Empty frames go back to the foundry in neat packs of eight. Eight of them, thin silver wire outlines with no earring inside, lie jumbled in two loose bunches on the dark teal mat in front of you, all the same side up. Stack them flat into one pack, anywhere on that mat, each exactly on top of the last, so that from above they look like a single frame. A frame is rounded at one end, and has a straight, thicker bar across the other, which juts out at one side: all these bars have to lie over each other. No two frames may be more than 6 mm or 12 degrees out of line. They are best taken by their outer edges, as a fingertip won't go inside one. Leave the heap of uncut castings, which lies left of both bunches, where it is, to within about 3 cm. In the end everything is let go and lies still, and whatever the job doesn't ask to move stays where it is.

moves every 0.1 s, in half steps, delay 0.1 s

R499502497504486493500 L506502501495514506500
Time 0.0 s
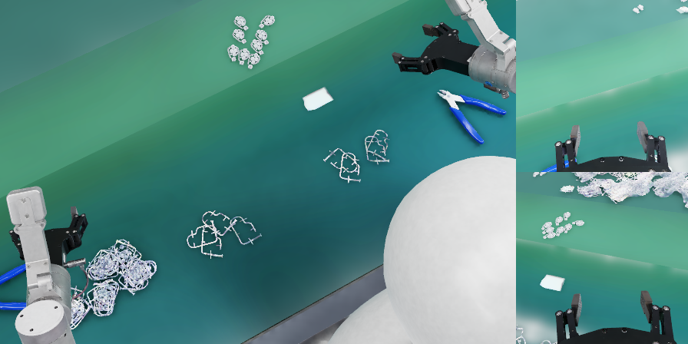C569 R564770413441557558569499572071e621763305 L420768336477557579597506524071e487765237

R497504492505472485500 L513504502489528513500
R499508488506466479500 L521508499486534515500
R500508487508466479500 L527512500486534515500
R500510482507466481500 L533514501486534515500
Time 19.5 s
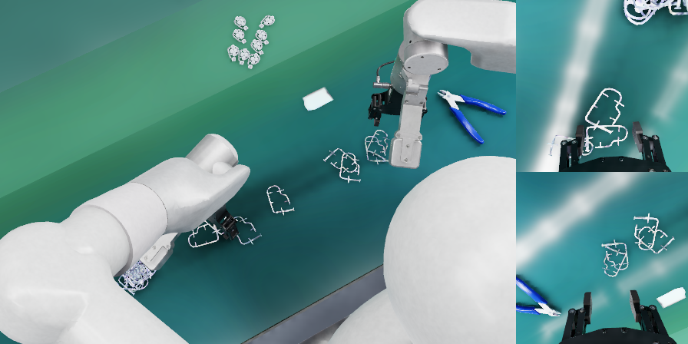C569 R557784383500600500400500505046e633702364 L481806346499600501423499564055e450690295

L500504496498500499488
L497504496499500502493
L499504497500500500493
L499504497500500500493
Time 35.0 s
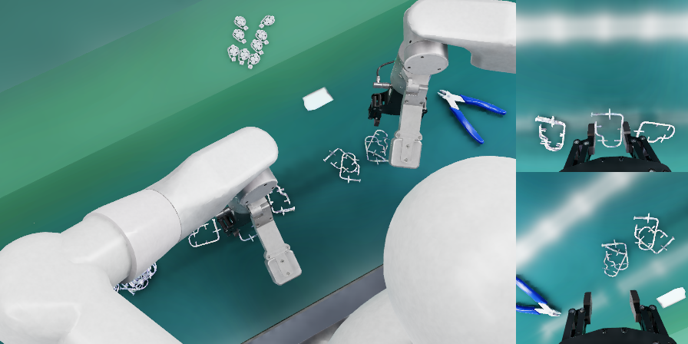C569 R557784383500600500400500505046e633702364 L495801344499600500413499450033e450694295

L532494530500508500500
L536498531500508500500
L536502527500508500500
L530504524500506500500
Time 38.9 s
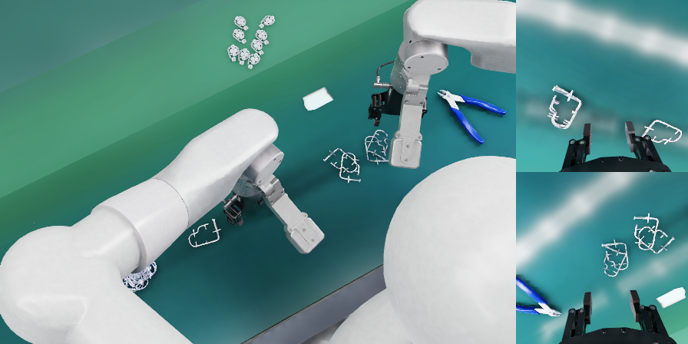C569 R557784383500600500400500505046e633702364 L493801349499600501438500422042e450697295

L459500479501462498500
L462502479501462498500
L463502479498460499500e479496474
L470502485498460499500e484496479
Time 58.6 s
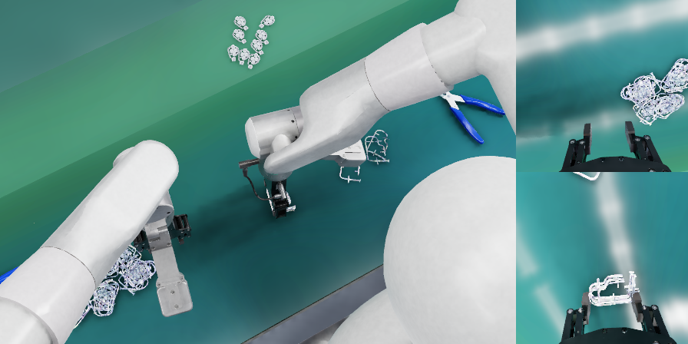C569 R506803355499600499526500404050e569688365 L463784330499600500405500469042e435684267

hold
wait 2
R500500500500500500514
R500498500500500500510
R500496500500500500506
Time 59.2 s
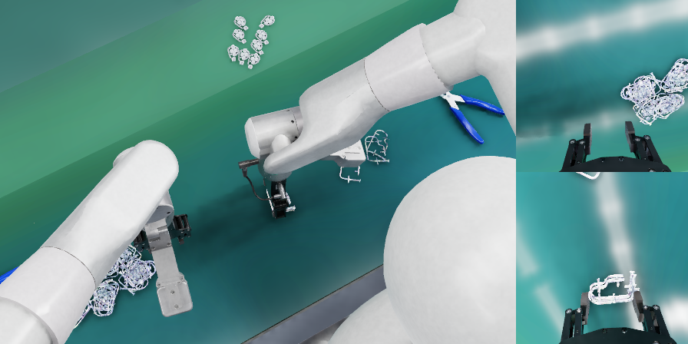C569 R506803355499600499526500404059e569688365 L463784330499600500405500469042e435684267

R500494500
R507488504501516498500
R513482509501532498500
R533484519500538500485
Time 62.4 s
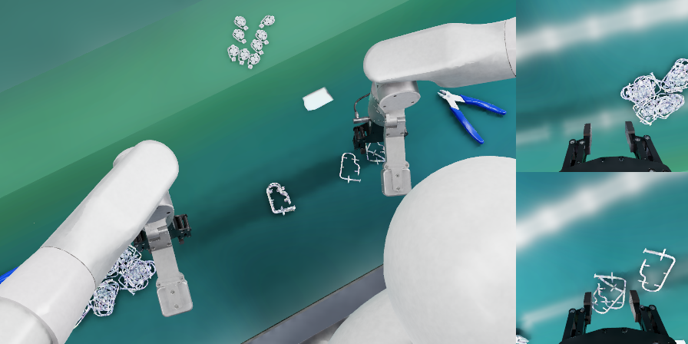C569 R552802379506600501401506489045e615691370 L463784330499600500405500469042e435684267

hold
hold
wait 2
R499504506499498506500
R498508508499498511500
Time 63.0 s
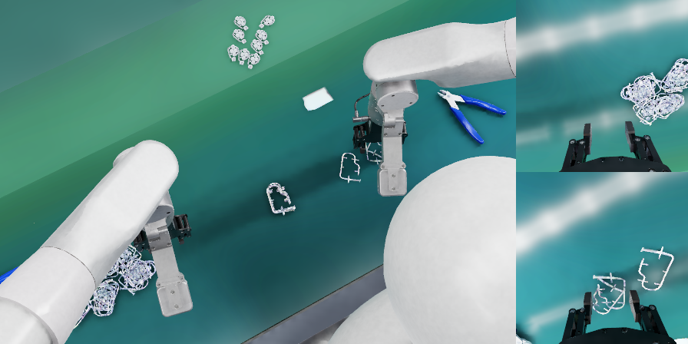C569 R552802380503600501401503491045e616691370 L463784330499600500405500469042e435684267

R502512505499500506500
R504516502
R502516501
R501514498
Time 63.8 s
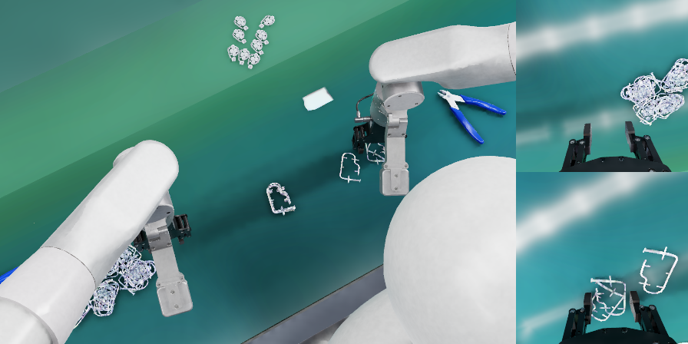C569 R552805381501600501400501491037e616693370 L463784330499600500405500469042e435684267

R500502500500500500489
R503504499501500498495
R503504499
R503502499
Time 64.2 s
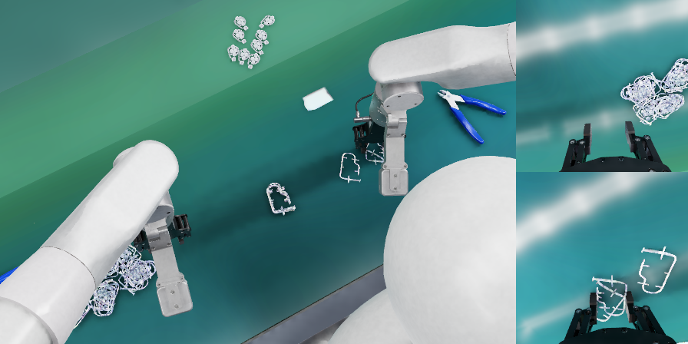C569 R552805381501600501400501491032e616693370 L463784330499600500405500469042e435684267

hold
R503502499500500500507
hold
R503494499
R503486499
R502472501
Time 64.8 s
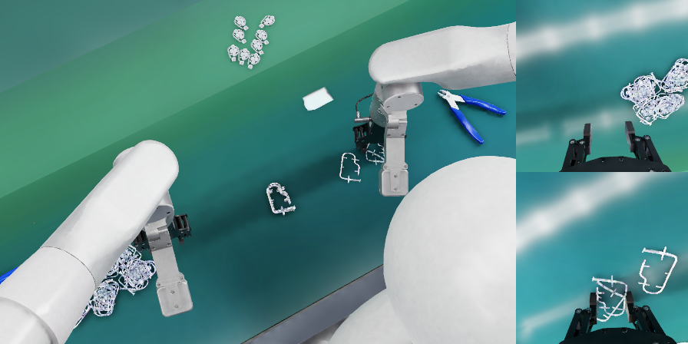C569 R553804380502600501400502491032e617692370 L463784330499600500405500469042e435684267

R496460503
R494470504
R492484503
R493492501
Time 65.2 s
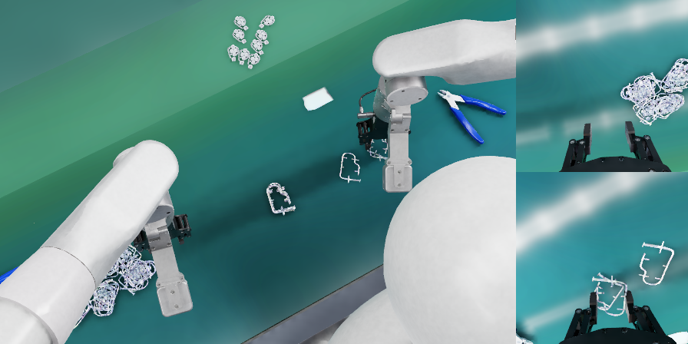C569 R553801380502600501400502491032e618691369 L463784330499600500405500469042e435684267

R493494501
R496496500
hold
hold
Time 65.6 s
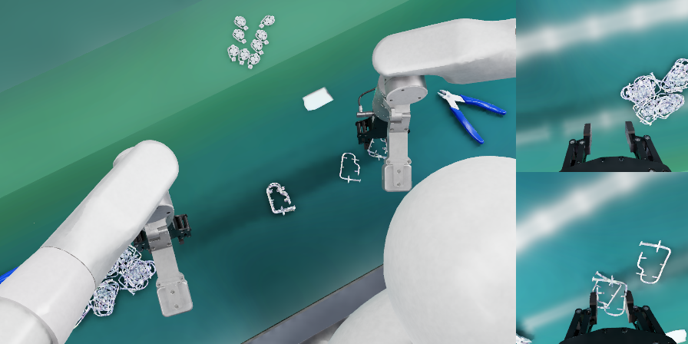C569 R552800380502600501400502491032e617690370 L463784330499600500405500469042e435684267

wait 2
R491498496500496500500
R482494491500494500500
R465492480500494500500
R451494473498494499500
R438496467497492501500
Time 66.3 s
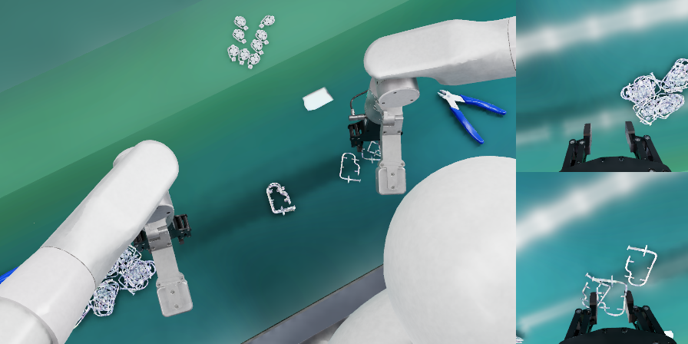C569 R545798376501600500401501486032e612690371 L463784330499600500405500469042e435684267

R437498466500492500500
R438498467500494500500
R439498465500494500500
R444500470500494500500
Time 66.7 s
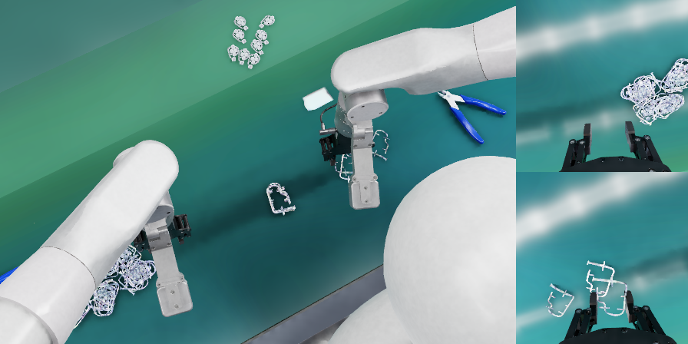C569 R534797371501600500401501483032e603691372 L463784330499600500405500469042e435684267

R445502470498492499500
R449504472498494499500
R452504471499494502500
R455504473499494502500
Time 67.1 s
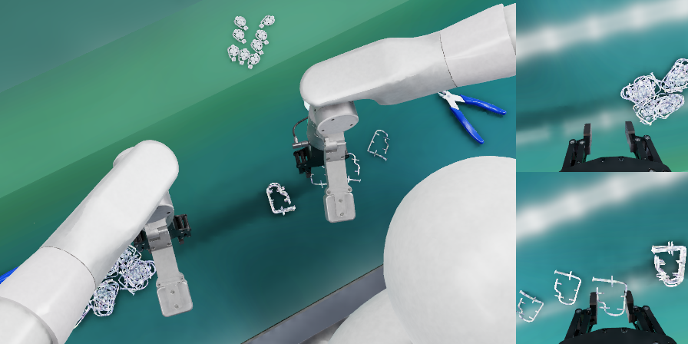C569 R524797365501600499402501478032e593692371 L463784330499600500405500469042e435684267

R458506477498494499500e452496494
R462506479498494499500e451494491
R463504484502492501500
R467506486500494500500
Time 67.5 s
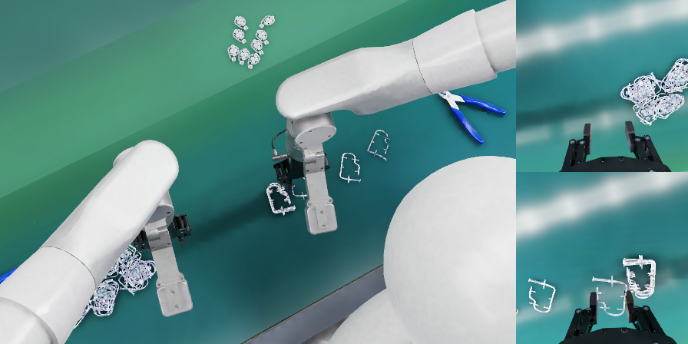C569 R516798360501600498403501474032e585692370 L463784330499600500405500469042e435684267

R471508486500494500500
R483506489
R487508491500496500500
R486508493498496499500
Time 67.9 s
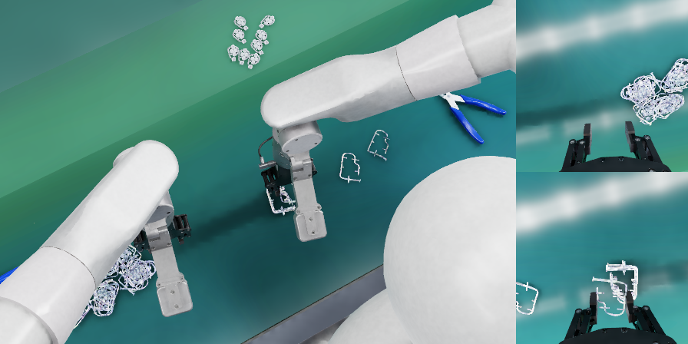C569 R511799358501600498404501471032e580693369 L463784330499600500405500469042e435684267

R487508491497496501500e479494494
R489508495499496502500e480492495
R491506500503494499500
R490506497
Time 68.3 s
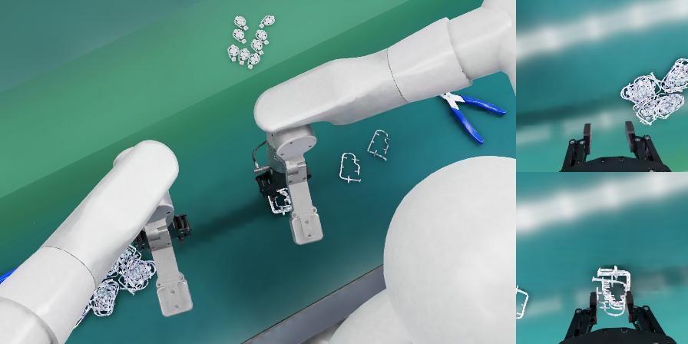C569 R509800357501600497405500468032e577693368 L463784330499600500405500469042e435684267

R493510496500496500500
R496512498498494499500
R498510499
R500508500
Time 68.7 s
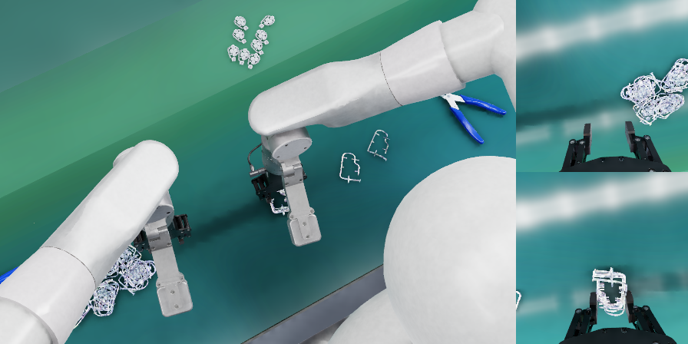C569 R508801356501600497406500465032e576693368 L463784330499600500405500469042e435684267

R502506501
R502506501
R500504500
R500504500
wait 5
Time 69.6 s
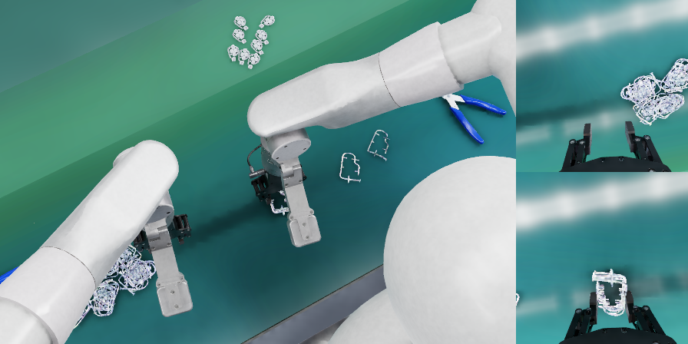C569 R508802356501600497406500465032e575694367 L463784330499600500405500469042e435684267

hold
R500500500500500500514
R500498500500500500510
R500496500500500500507
R500492500
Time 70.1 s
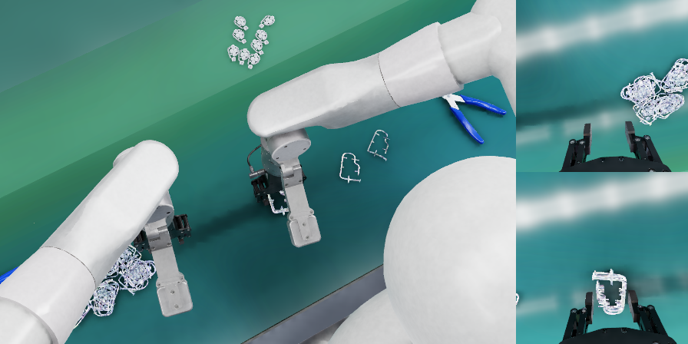C569 R508802356501600497406500465042e576693368 L463784330499600500405500469042e435684267

R506486505502508501500
R513482509502514501500
R534482521500516500500
R550484530500518500500
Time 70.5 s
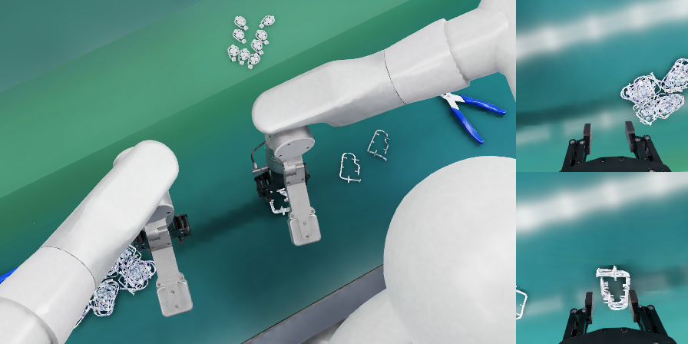C569 R513799359501600497404500473042e581692369 L463784330499600500405500469042e435684267

R562488538502518501500
R565492539502518501500
R543496526500512500500
R541498525500512500500
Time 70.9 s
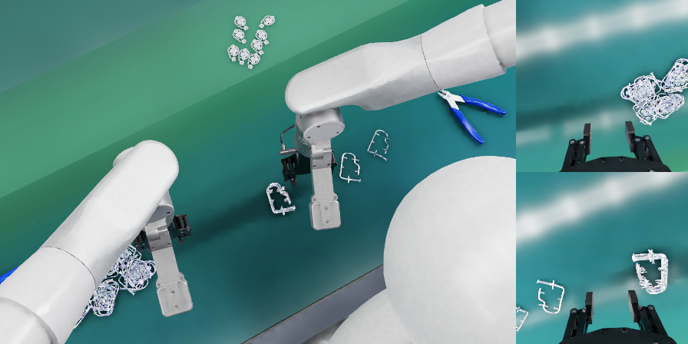C569 R522799364501600498402500483042e590690371 L463784330499600500405500469042e435684267

R551498528500514500500
R560500537503518499500
R556500535502518501500
R552502530500518500500
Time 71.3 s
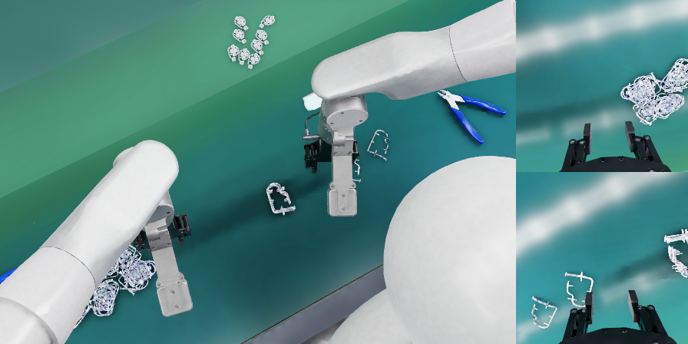C569 R533799370501600498400500493042e599689371 L463784330499600500405500469042e435684267

R552502530500518500500
R546502525502518501500
R543502526502518501500
R540502522500518500500
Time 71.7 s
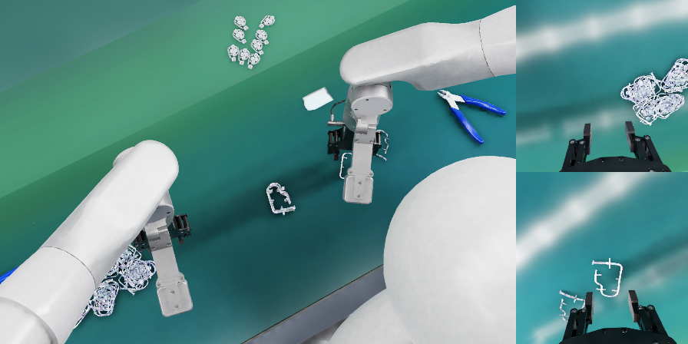C569 R543800376500600499400501507042e609689371 L463784330499600500405500469042e435684267

R538502521500518500500
R533502519502518501500e538512495
R530502517502518501500e537514494
R520502505498512499500
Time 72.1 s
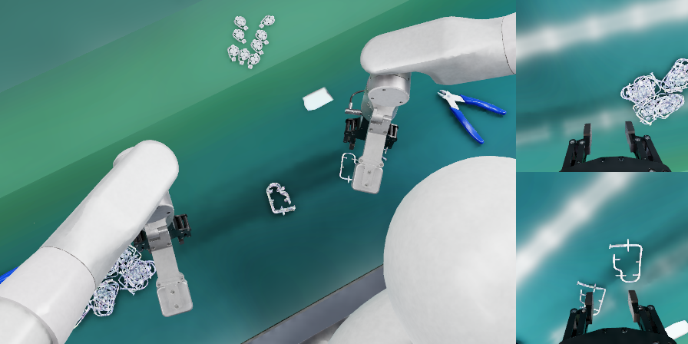C569 R549801380500600500402500518042e614689370 L463784330499600500405500469042e435684267

R515502505498510499500
R513502509500512500500
R513502509502512501500
R513502506502510501500
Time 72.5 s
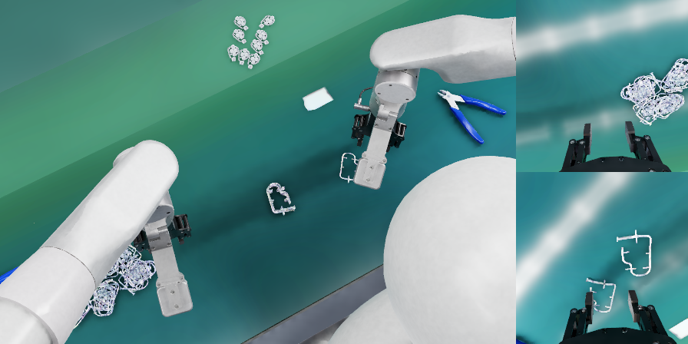C569 R551801381500600500403500525042e617690370 L463784330499600500405500469042e435684267

R512502504500512500500
R512502504500512500500
R510504503499514502500
R510504503499516502500
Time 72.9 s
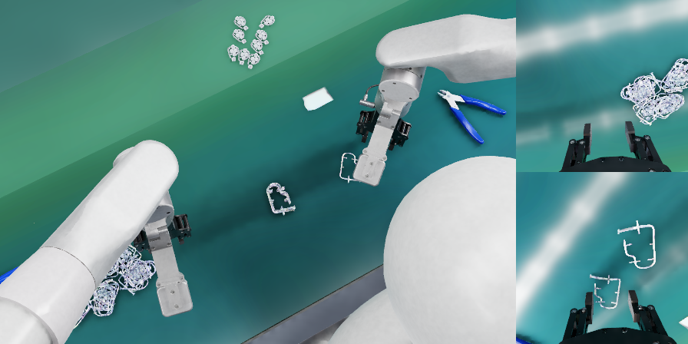C569 R554802382500600500405500533042e619691369 L463784330499600500405500469042e435684267

R506502501500514500500
R502502501500510500500
hold
hold
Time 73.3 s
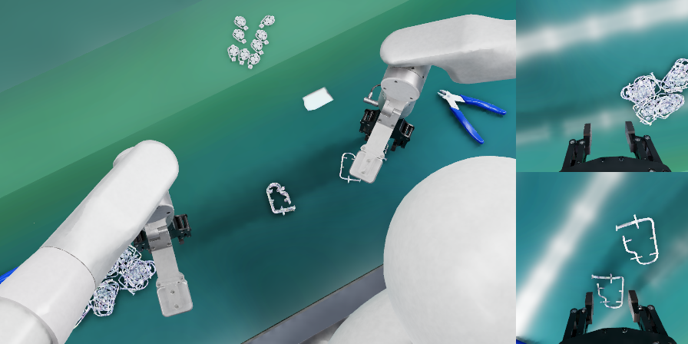C569 R555803382500600500408500539042e620692369 L463784330499600500405500469042e435684267

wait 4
R500510500
R500520500
R501520498
R502516496
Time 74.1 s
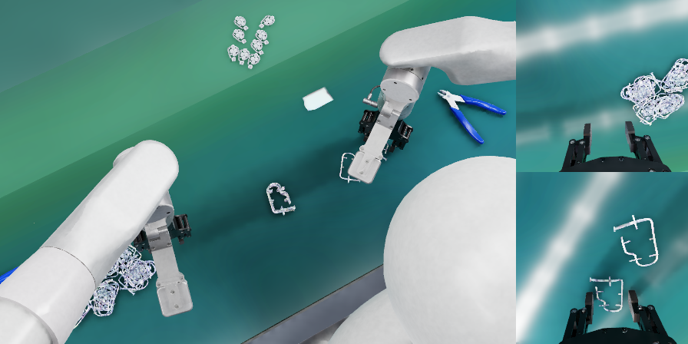C569 R554805383500600500408500540042e620693369 L463784330499600500405500469042e435684267

R501510498
R501506498
R503504499500498500485
R503504499500498500485
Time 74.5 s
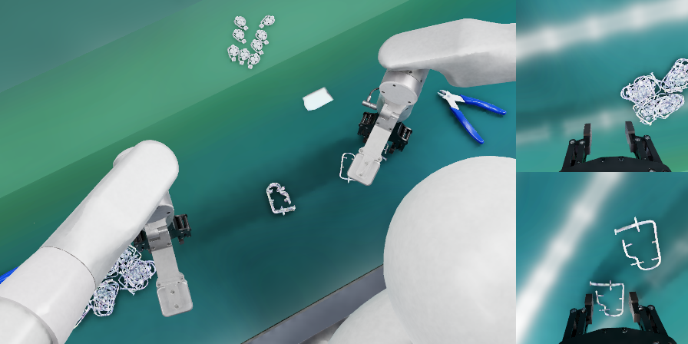C569 R554806383500600500408500540036e619693369 L463784330499600500405500469042e435684267

R501504498500500500489
R501502498500500500495
R501502498500500500495
R501502498500500500495
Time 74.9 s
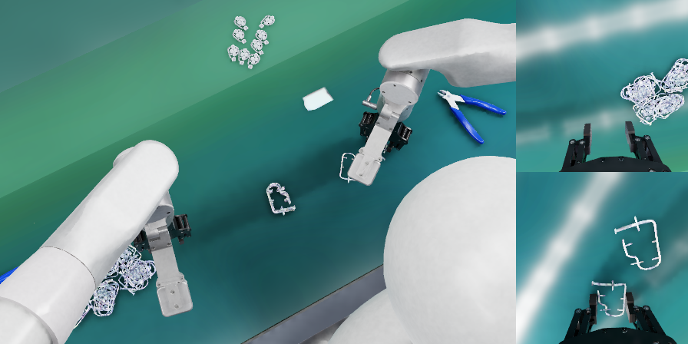C569 R554805383499600500408499540033e620692369 L463784330499600500405500469042e435684267

R501502498500500500505
hold
R501494498
R501488498
R501474498
R500462500
R499472502
R496488503
